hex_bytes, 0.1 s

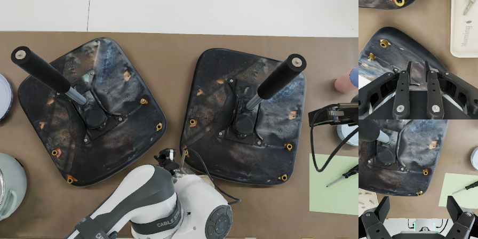R 361 530 75, 2 100 -5, 100 -2 1, 88. L -59 729 -23, -40 87 29, -21 22 -95, 26. Camera 874, 1 99 15, 100 -1 0

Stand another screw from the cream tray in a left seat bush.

80080080080080080000087988C7F17E0756885B4B
